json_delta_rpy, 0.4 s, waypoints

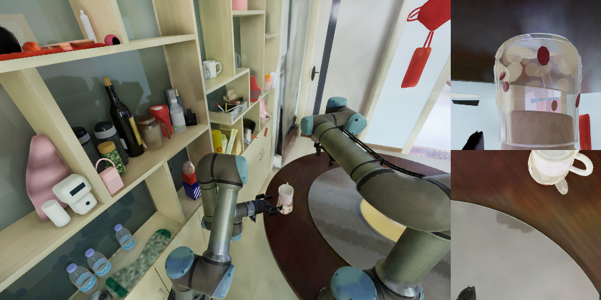R 514 -311 353, 0 0 -100, 90 44 0, 88. L 447 -90 98, 54 -81 -24, 83 55 0, 87. Camera -338 -2 977, 82 19 -55, 17 -98 -9

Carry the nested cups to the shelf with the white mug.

{"right": {"position": {"x": -0.1, "y": 0.2, "z": 0.1}}, "left": {"position": {"x": 35.4, "y": -54.4, "z": -16.9}, "rotation": {"roll": 0.0, "pitch": 0.1, "yaw": -0.1}, "grip": 1.00}}
